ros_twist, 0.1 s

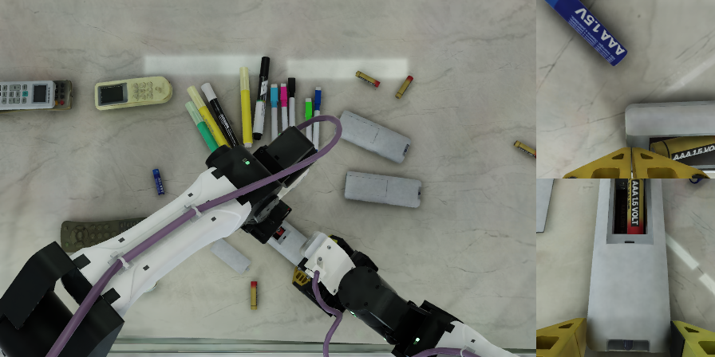R 186 -59 14, 47 58 -67, 77 -64 -1, 44. L 259 32 29, 0 0 -100, -65 -76 0, 0. Camera 151 -1 847, 20 1 -98, 0 -100 -1

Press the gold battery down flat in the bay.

right_twist: {linear: {x: 0.000, y: 0.000, z: 0.000}, angular: {x: 0.00, y: 0.00, z: 0.00}}
right_gripper: {position: 0.034}
left_twist: {linear: {x: -0.004, y: -0.008, z: 0.000}, angular: {x: -0.01, y: 0.03, z: 0.01}}
left_gripper: {position: 0.000}
